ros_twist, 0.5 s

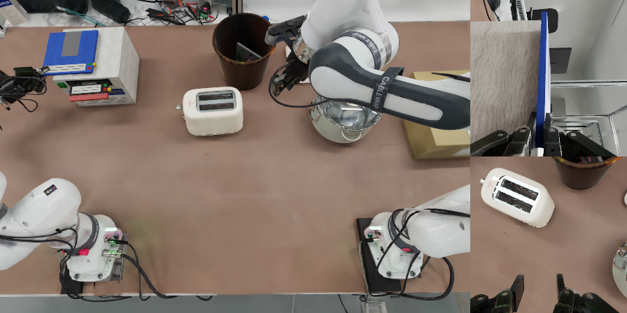R 362 -120 381, 6 19 -98, 52 -85 -13, 41. L 582 725 196, 61 -79 0, 0 0 100, 9. Camera -94 17 1061, 35 0 -94, -1 -100 -1

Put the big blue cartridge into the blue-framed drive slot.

right_twist: {linear: {x: 0.000, y: 0.000, z: 0.000}, angular: {x: 0.00, y: 0.00, z: 0.00}}
right_gripper: {position: 0.040}
left_twist: {linear: {x: -0.148, y: -0.036, z: 0.107}, angular: {x: 0.03, y: -0.04, z: -0.13}}
left_gripper: {position: 0.000}
